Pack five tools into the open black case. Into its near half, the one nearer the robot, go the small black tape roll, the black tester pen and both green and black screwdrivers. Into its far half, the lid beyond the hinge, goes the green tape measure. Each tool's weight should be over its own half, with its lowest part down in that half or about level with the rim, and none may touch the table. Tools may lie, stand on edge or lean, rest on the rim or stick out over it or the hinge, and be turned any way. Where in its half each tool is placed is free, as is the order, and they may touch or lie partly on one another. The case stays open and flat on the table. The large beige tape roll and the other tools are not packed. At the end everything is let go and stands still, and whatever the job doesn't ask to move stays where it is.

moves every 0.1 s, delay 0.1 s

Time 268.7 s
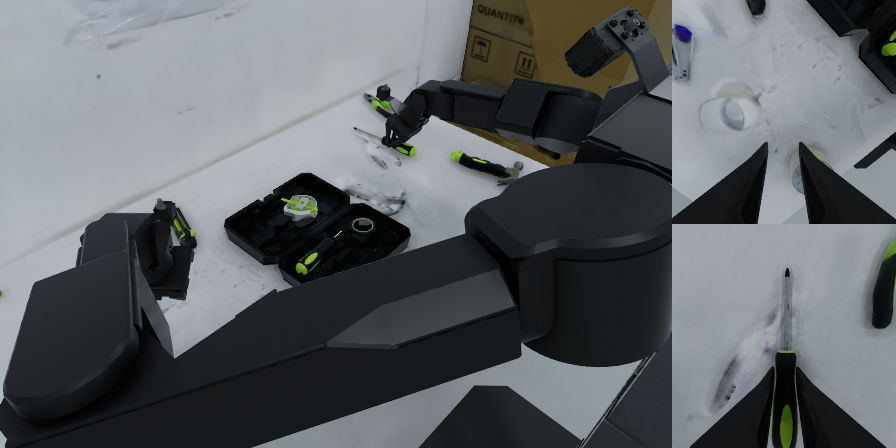C542 R537674523463588530564501577024e618616465 L439650377501596527600500498034e460573296

R500500500500500500477
R500494500
R500489500
R500480500
R498472500
R498461497
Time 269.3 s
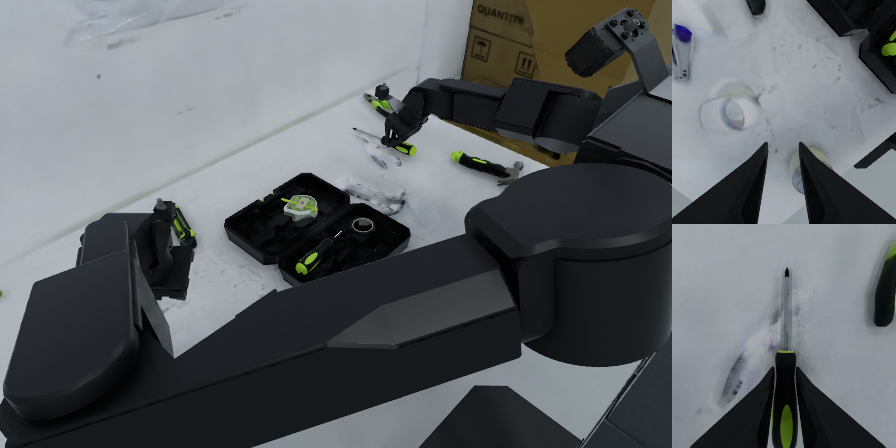C542 R536672521464589528564501577024e618616465 L439650377501596527600500498034e460573296

R500454497
R498464500502500503490
R497480502502500503490
R500490504
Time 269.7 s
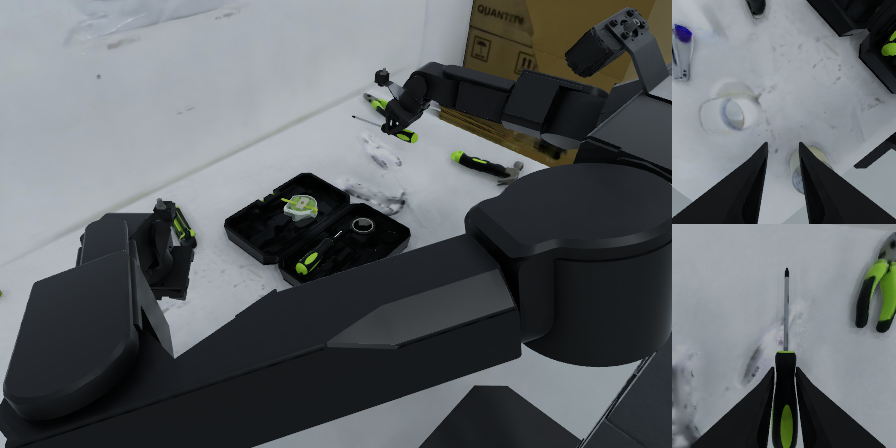C542 R536662519465589529563499578024e621614466 L439650377501596527600500498034e460573296

R501491505
R501491505
R500491505
R501491505
R501491504
R501491504
R500491505
R501492505
R501492505
R501492505
R499487495500495502490
R497483485500490502490
R495482475501486502490
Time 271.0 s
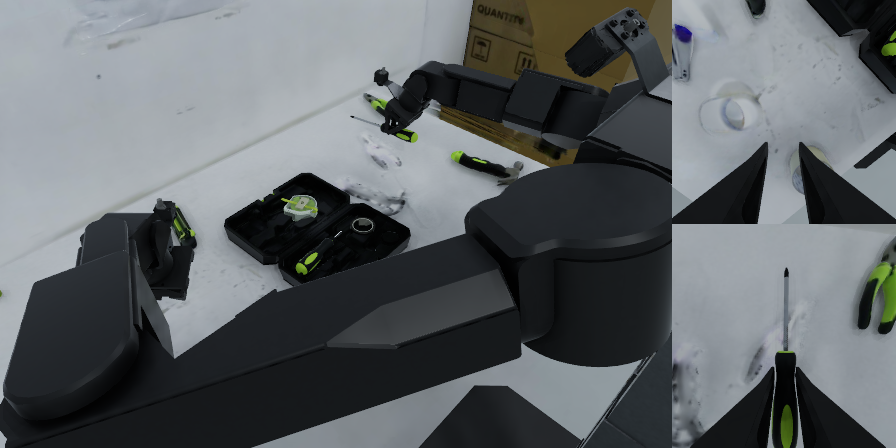C542 R535661517463589528560500580024e622614466 L439650377501596527600500498034e460573296

R494487468500484501490
R495491474500488501490
R495493473501488501490
R496495468500485500490
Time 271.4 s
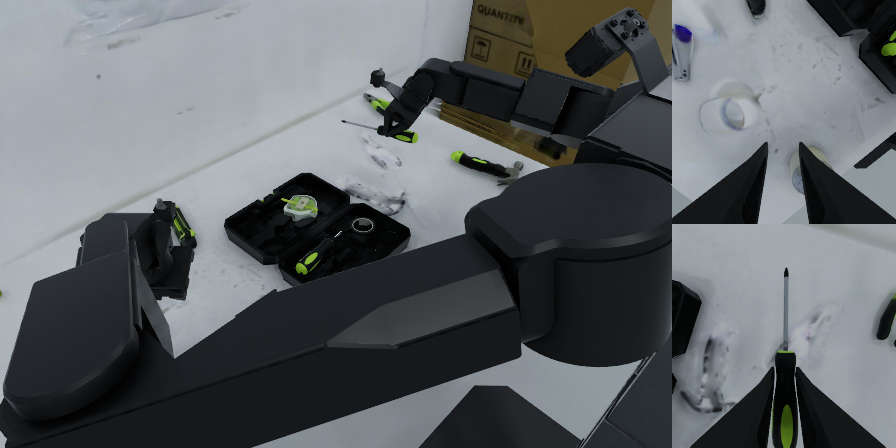C542 R532656506457588520544500590024e626614466 L439650377501596527600500498034e460573296

R497497472500487500490
R496497472500487500490
R496497468500485500490
R497498474500488500490
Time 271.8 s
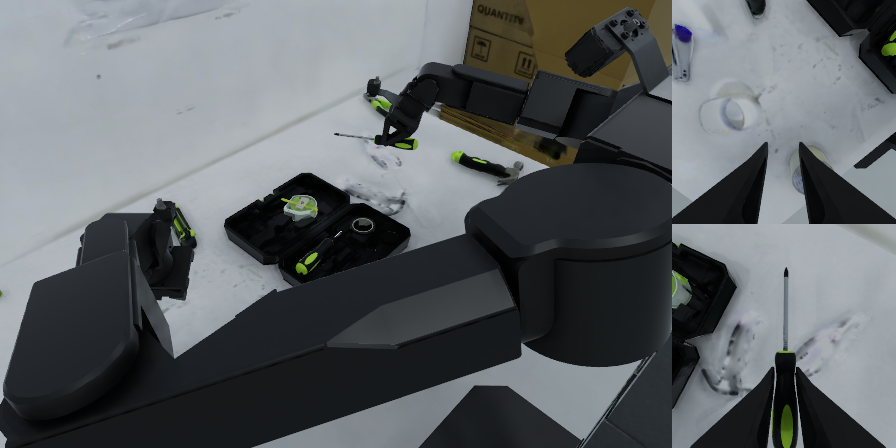C542 R530656495454588512526500597024e627615465 L439650377501596527600500498034e460573296

R497499472500487500490
R496499468500485500490
R496498472500488500490
R496499471500487500490
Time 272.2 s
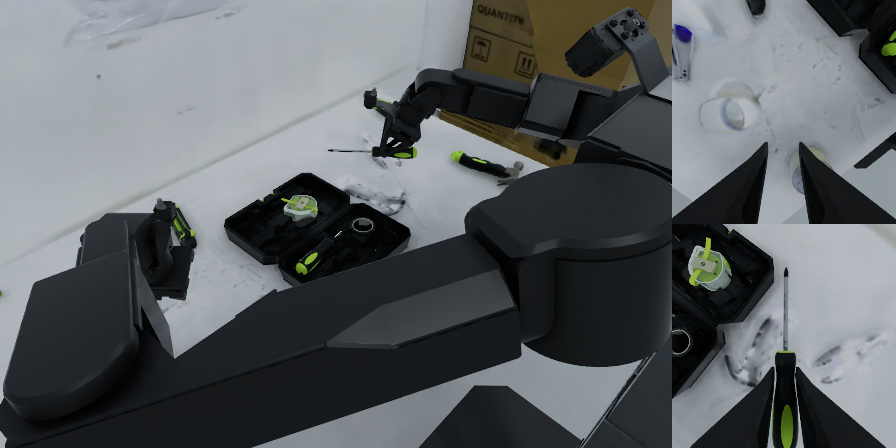C542 R528656483453588504507500600023e628615465 L439650377501596527600500498034e460573296

R494498467500485501490
R494498471500488501490
R494498470499487500490
R494499464499484500490
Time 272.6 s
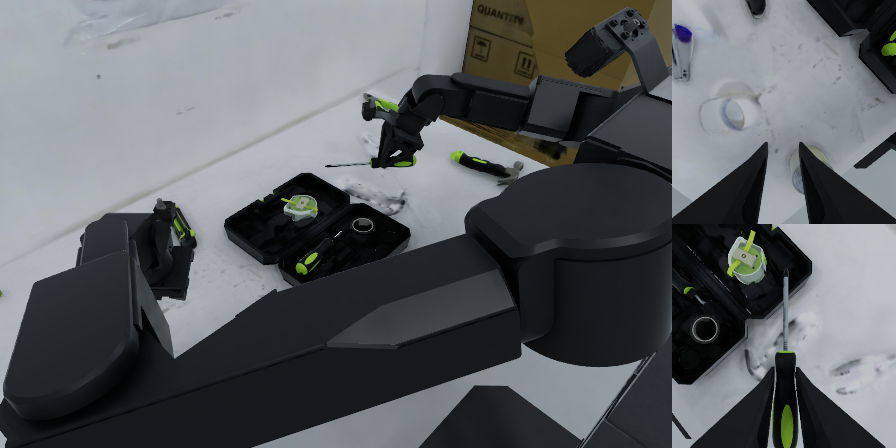C542 R527656473453588496490499600023e627615465 L439650377501596527600500498034e460573296

R492498469500487501490
R489495467499486502490
R490496464499484501490
R490494470500487501490
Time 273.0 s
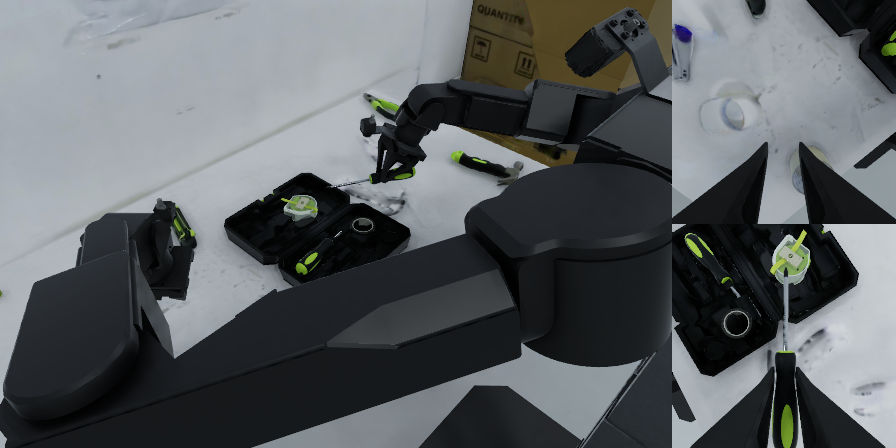C542 R526658461456589487471500596023e625616465 L439650377501596527600500498034e460573296

R488491470500486502490
R488491467500484502490
R489492472500487502490
R489493468500486502490
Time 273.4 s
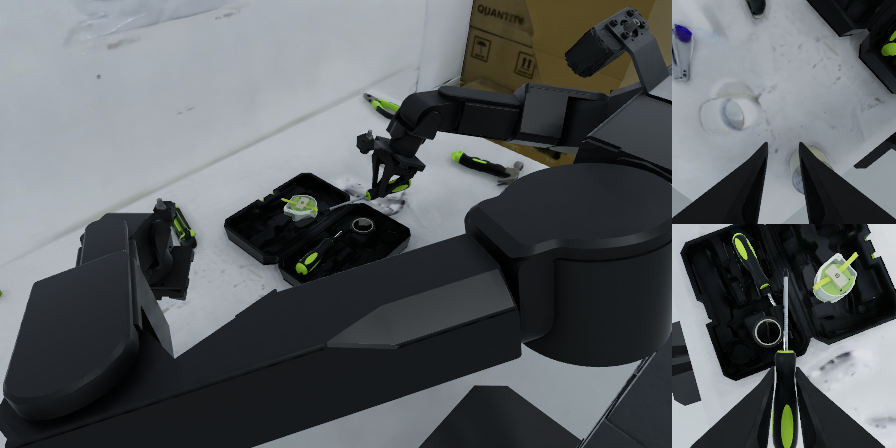C542 R523658449459589478454500589023e620616465 L439650377501596527600500498034e460573296

R490493467500484501490
R489493471500487501490
R488495470500487502490
R491499468500484501490
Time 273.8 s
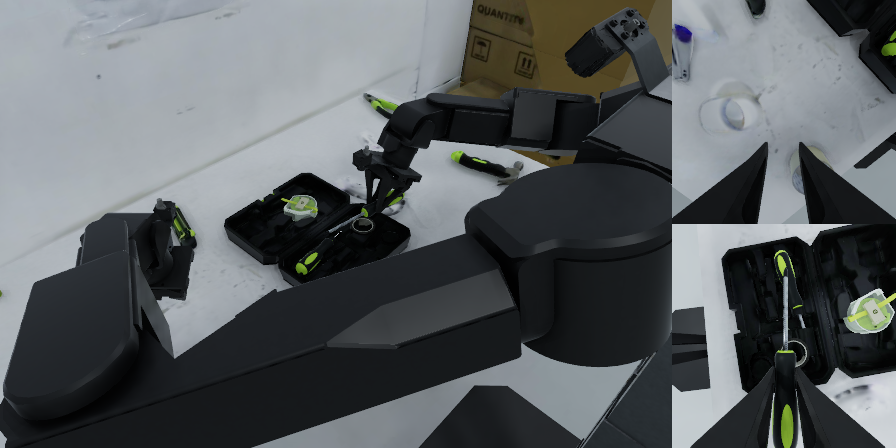C542 R521658437464588471438501578023e614617464 L439650377501596527600500498034e460573296

R491499473500487501490e479494501
R489505478500490501490e480497499
R493510485502492500490
R493514485501493500490
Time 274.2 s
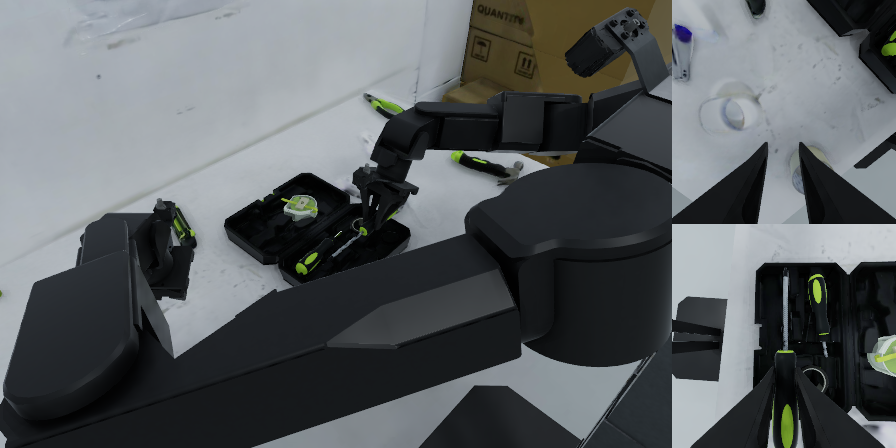C542 R519660427469588465425500566023e608617463 L439650377501596527600500498034e460573296

R495507487499495500490
R497509496
R499512499
R499514497
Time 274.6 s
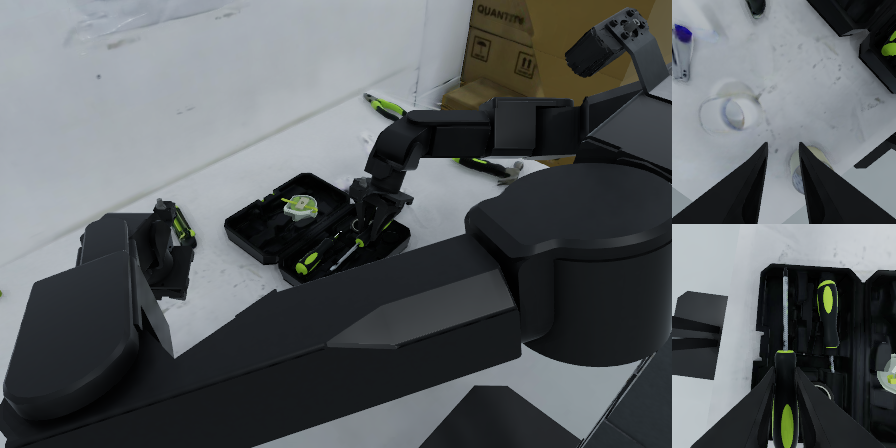C542 R517663423470588463422499562023e604618462 L439650377501596527600500498034e460573296

R500512495
R500509497
R500509498
R500509498
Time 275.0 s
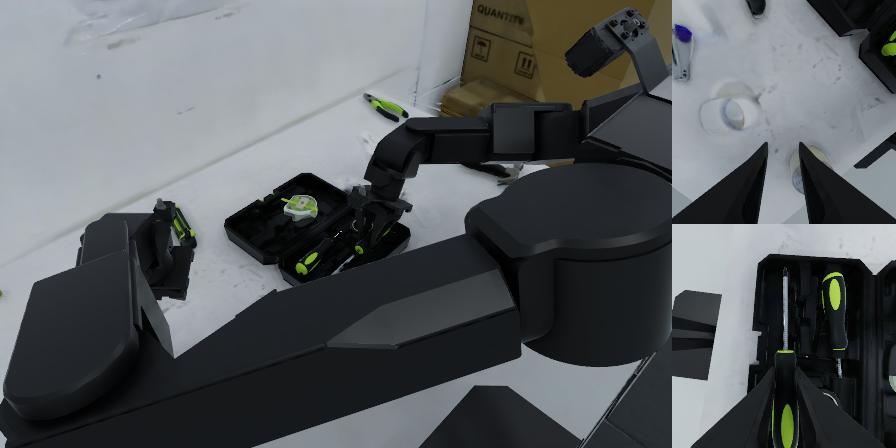C542 R517667423470588463422499562023e604620461 L439650377501596527600500498034e460573296

R500510497
R499508498
R499505498
R499502498
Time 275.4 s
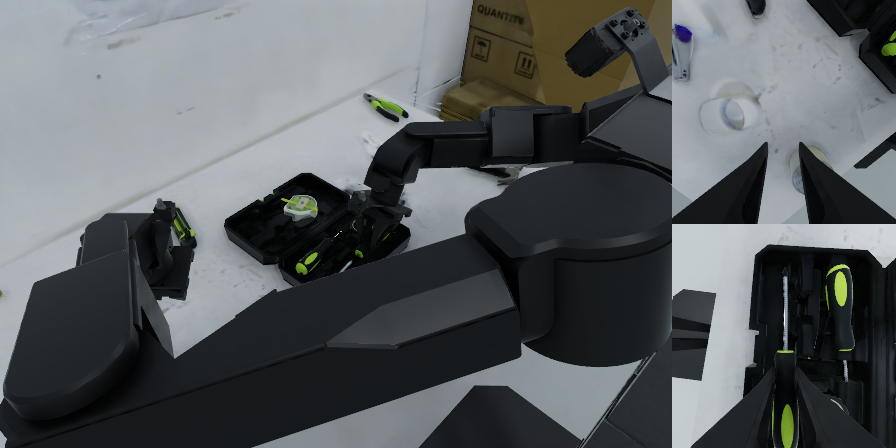C542 R517670423470588463422500563023e604621460 L439650377501596527600500498034e460573296

R499501498
R500501498
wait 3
R500501499500500500514
R500501499500500500514
R500500499500500500513
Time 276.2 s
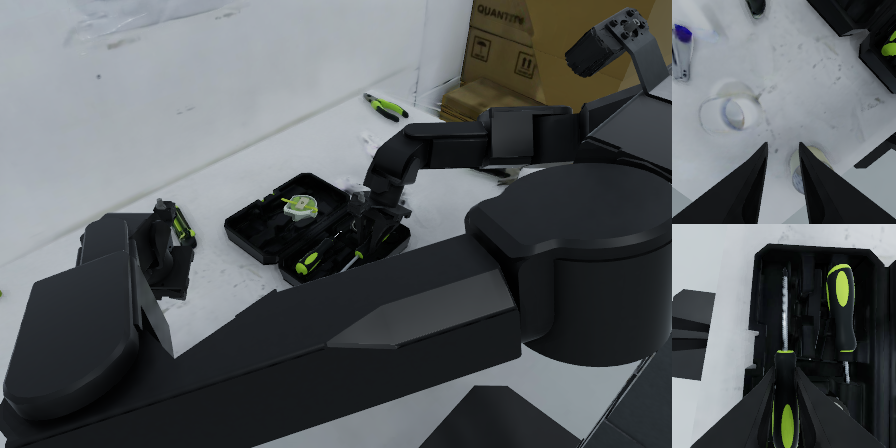C542 R517670423470588463422500562029e604621460 L439650377501596527600500498034e460573296

hold
hold
hold
hold
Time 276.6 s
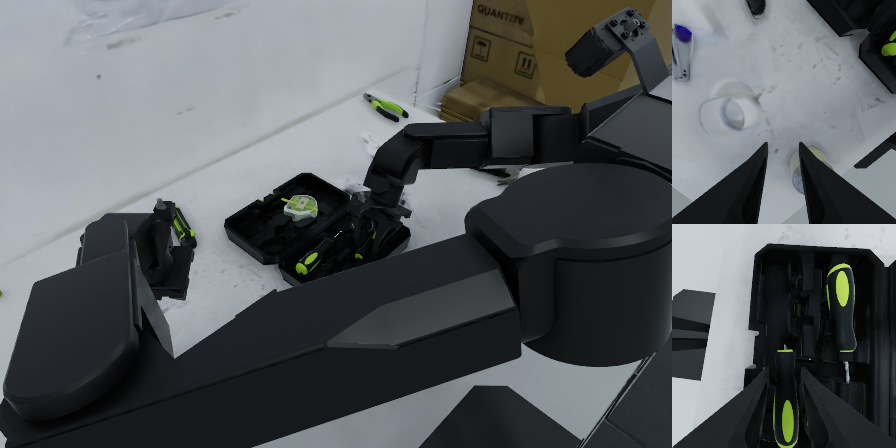C542 R517670423470588463422500562036e604621460 L439650377501596527600500498034e460573296

hold
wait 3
R500493500
R500485500
R500470501
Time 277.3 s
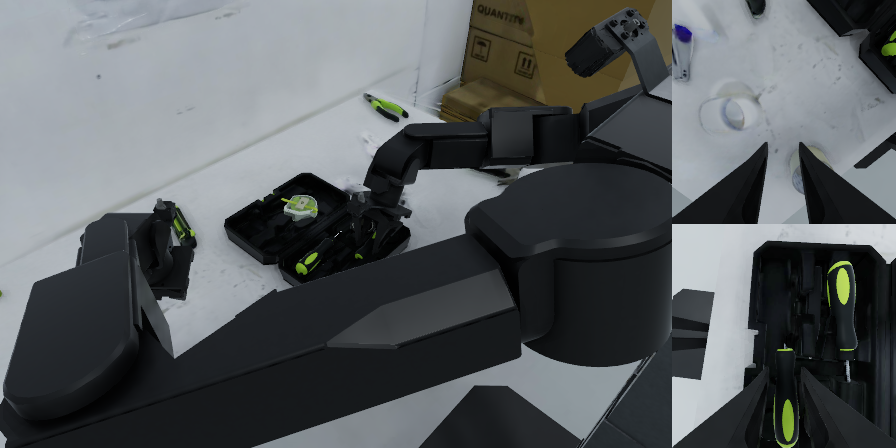C542 R517670422471588463422501563036e604620460 L439650377501596527600500498034e460573296

R501459504
R509449512502499503500
R520447520503500503500
R532453526503501503500
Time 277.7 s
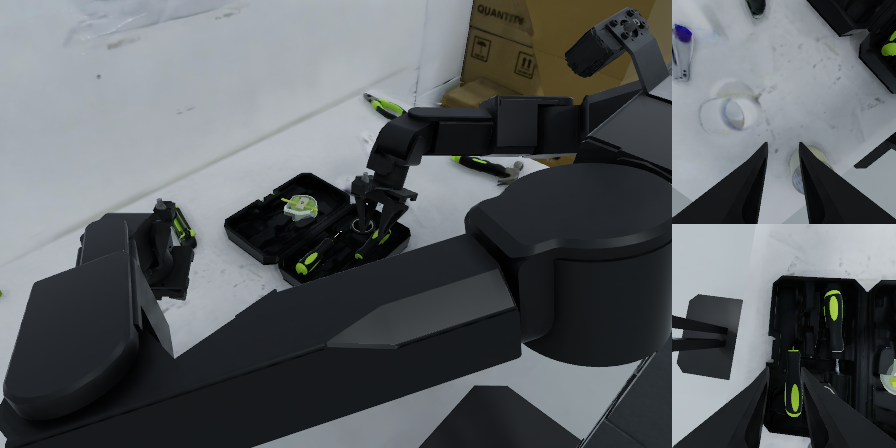C542 R520656421473588461421503561036e606616463 L439650377501596527600500498034e460573296

R536456526502500503500
R524472519502501502500e528471516
R507485512503501503500e511481510
R501494505
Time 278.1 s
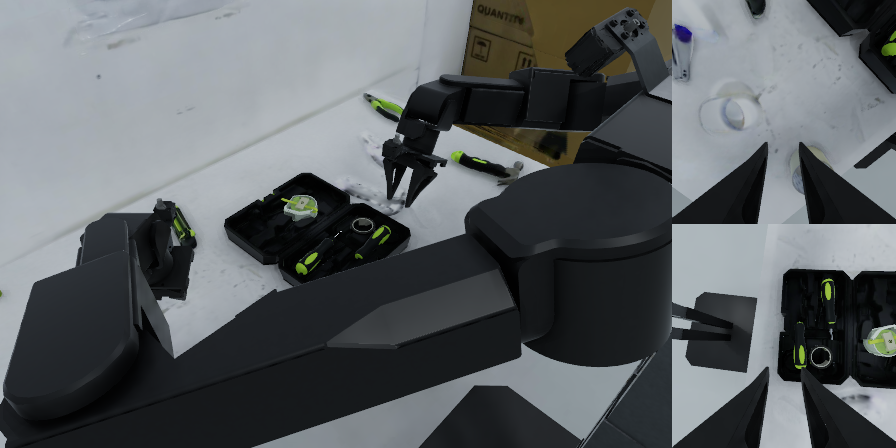C542 R531645428471588462422502563036e617608469 L439650377501596527600500498034e460573296

R500497502
R500497502
R500497502
R500497502
R500497502
R500497502
R500497503
